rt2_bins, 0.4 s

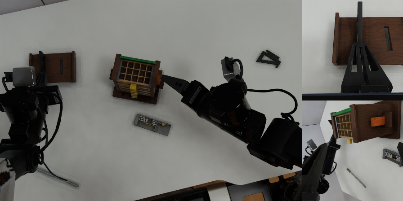R 310 -76 149, 66 50 -55, -33 -47 -82, 96. L 446 233 43, 84 -15 -52, -18 -98 0, 6. Camera 160 20 839, 19 -5 -98, -24 -97 0

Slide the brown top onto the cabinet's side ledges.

0 128 128 128 128 128 128 1 107 112 175 128 128 121 255
